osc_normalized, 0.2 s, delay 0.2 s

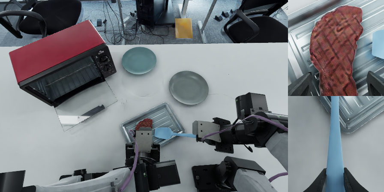R 127 -189 63, 12 39 -91, 98 -20 5, 16. L 121 33 30, 60 -5 -80, -8 -100 0, 64. Camera 53 20 591, 44 0 -90, -6 -100 -3

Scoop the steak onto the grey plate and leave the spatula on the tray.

[-0.001, 0.000, -0.002, 0.000, 0.000, 0.000, 1.00, -0.002, 0.004, -0.004, 0.000, 0.003, 0.006, -0.35]
